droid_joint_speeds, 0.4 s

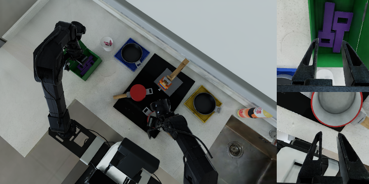R joints 51 116 -101 60 -8 30, 261 -45 139, -8 9 -99, 34 -94 -11, 21. L joints 26 111 -94 66 -2 -151, 302 468 125, -19 2 -98, 6 100 0, 31. Camera 235 47 900, 14 9 -99, 56 -83 0

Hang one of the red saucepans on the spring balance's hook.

[0.23, 0.50, -0.75, 0.54, -0.13, -0.20, 0.76, 0.00, 0.00, 0.00, 0.00, 0.00, 0.00, 0.70]
